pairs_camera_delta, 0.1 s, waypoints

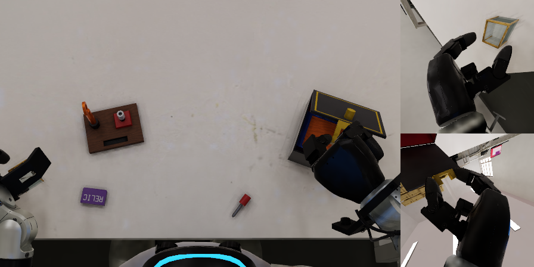R 230 19 748, 30 -47 83, -92 -38 12, 37, tips 4 61 132, 2 108 128, -40 44 61. L -344 75 844, 21 18 96, 58 77 -27, 57, tips -6 -52 133, -7 -119 135, -41 -42 56. Camera 874, -1 -34 -94

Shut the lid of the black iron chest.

R: position x=-6 y=+19 z=+11 rotation rx=-1.6 ry=-0.7 rz=+0.2 grip=-10 index index_x=+0 index_y=+0 index_z=+0 | L: position x=+0 y=+0 z=-1 rotation rx=+0.1 ry=+0.2 rz=-0.1 grip=-4 thumb thumb_x=+0 thumb_y=+0 thumb_z=+0 index index_x=+0 index_y=+0 index_z=+0
